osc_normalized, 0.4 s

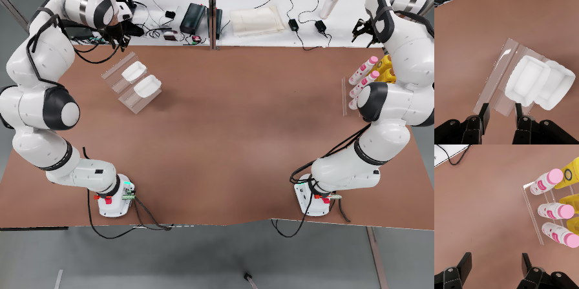R 614 -696 407, 8 -4 -100, -49 -87 0, 68. L 606 462 380, 8 20 -98, -22 -95 -21, 34. Camera -205 0 1213, 35 -1 -94, 0 -100 1

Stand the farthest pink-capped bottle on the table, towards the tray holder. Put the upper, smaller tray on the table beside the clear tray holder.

[0.199, -0.607, -0.413, -0.080, -0.064, -0.791, -0.58, -0.075, -0.244, -0.467, 0.280, -0.103, -0.355, 0.21]
